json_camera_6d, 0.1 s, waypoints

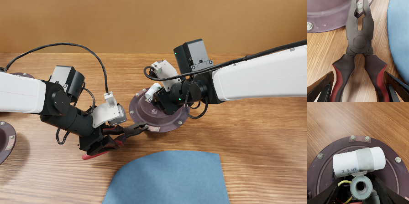R 18 -9 606, -49 13 86, 69 -55 47, 39. L -111 97 570, 55 43 71, 30 70 -65, 68. Camera 531, -1 -67 -74
{"right": {"position": [0.018, -0.009, 0.606], "rotation": [-0.535, -0.824, -0.185, 0.687, -0.553, 0.472], "gripper": 0.039}, "left": {"position": [-0.111, 0.097, 0.570], "rotation": [0.776, -0.576, -0.256, 0.301, 0.696, -0.652], "gripper": 0.068}}

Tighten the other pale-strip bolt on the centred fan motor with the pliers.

{"right": {"position": [0.018, -0.009, 0.606], "rotation": [-0.534, -0.825, -0.185, 0.689, -0.551, 0.470], "gripper": 0.031}, "left": {"position": [-0.110, 0.099, 0.574], "rotation": [0.754, -0.590, -0.289, 0.297, 0.699, -0.651], "gripper": 0.062}}
